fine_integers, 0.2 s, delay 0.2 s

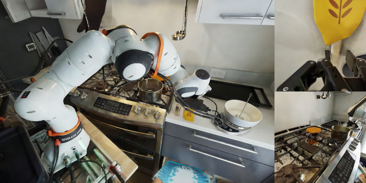R 679 -301 16, 36 16 -92, -33 94 4, 33. Camera -65 -522 661, 57 56 -60, 68 -73 -3
67928,-30117,1550,-4539,27082,1478,3335

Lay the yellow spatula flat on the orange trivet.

68178,-30457,993,-4791,27243,1016,19
